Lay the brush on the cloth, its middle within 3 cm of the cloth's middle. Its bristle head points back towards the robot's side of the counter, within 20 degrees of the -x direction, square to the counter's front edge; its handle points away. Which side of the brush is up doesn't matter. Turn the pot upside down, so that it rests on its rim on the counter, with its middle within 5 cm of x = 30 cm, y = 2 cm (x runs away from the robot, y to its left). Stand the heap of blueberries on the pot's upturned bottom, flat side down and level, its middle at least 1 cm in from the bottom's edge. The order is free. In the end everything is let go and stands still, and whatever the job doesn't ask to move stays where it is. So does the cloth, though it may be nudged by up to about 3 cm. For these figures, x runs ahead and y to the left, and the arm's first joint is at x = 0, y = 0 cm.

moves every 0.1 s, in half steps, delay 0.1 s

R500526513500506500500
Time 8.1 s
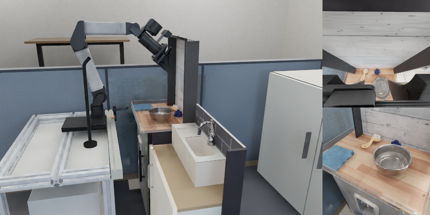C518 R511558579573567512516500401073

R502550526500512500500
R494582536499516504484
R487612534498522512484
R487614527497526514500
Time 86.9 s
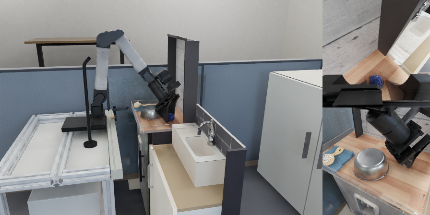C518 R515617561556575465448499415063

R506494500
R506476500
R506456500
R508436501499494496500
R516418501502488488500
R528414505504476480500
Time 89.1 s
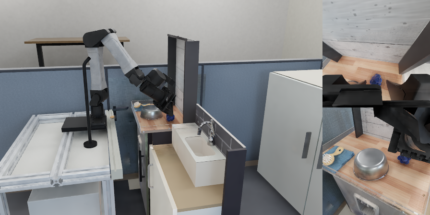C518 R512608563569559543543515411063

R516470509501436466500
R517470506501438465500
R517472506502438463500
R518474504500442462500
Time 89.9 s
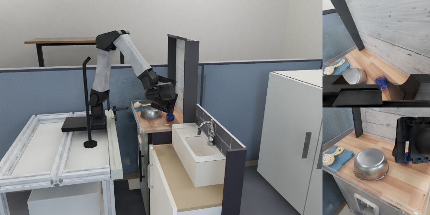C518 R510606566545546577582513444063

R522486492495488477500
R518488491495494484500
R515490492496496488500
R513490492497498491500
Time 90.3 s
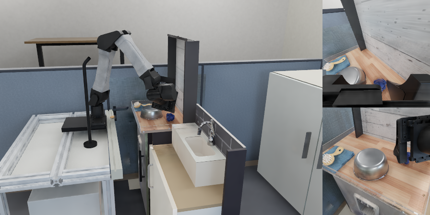C518 R511605566544544578585506448063

R511492493498498493500
R506496496
hold
hold
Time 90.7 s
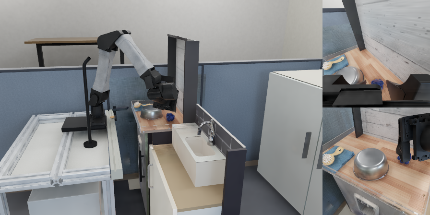C518 R513604565545543578586503449063

hold
hold
R504512506503496499506
R509526509505490497506
R509536511505488497500
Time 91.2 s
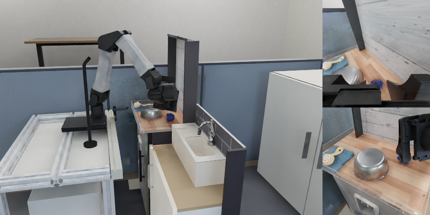C518 R513606565544542579586504450068

R507534511504490495500
R506526508502492494500
R508518509500494494500
R508516507500496494500
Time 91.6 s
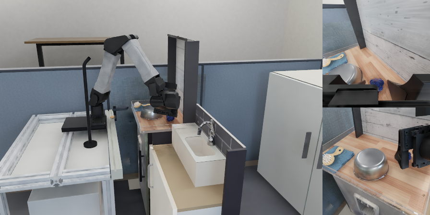C518 R513611566541540582588506453068

R506516508
R501518509
R496518511
R494516511
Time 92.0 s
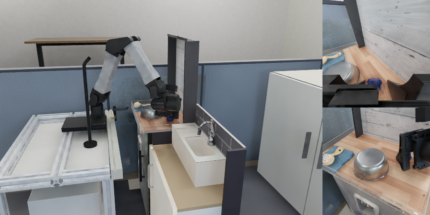C518 R515613565542539582588503453068

R494514513
R492514512
R489512513
R489510513501498504495
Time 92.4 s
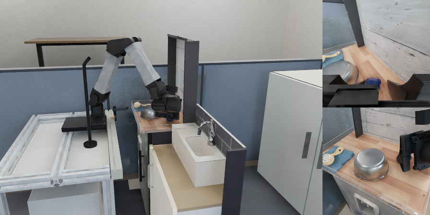C518 R516614565542539582588502453068

R489508513501498503495
R489508513501498503490
R489508513501498504490
R487508515501498504490
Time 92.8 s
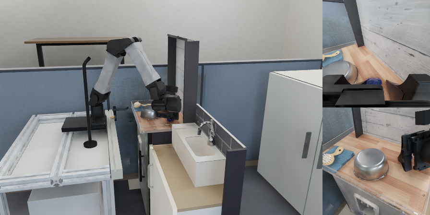C518 R516614565542539582588501453053

R488506511501498504490
R492504504501500504490
R498502499499500502490
R498502499499500502490
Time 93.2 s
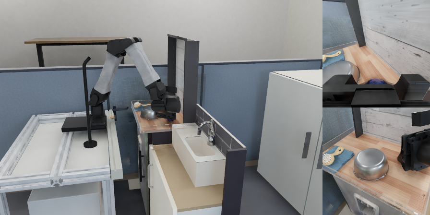C518 R515615567541539582589502454041

R498502499499500502490
R498500499499500502490
R498500499499500502495
R501500498498500499495
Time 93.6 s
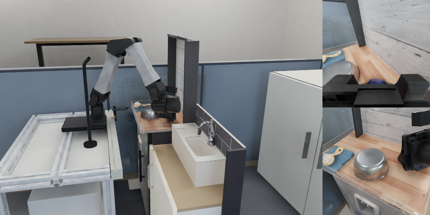C518 R515615567541539582589503454038

R503500499498500499495
R501502498498500499505
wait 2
R501492498
R501482498
R503464499
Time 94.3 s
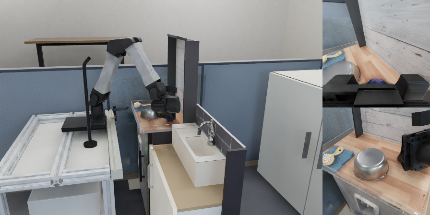C518 R514615567540539583589505454039

R506444496
R513422492494500492500
R525402489492500485500
R522404491484496484500
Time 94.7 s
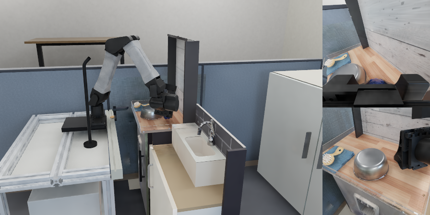C518 R511609568538541583588511454039

R513414494478492489500
R499438497468486494500
R493456496460482495500
R485470495451478494500
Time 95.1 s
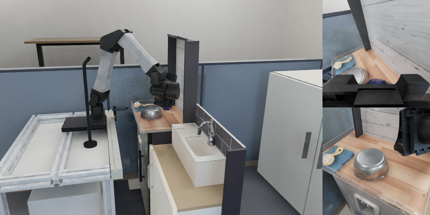C518 R508601570530551580590511459039

R484476492449478496500
R484478491447476495500
R485478489445478494500
R487478489445478494500
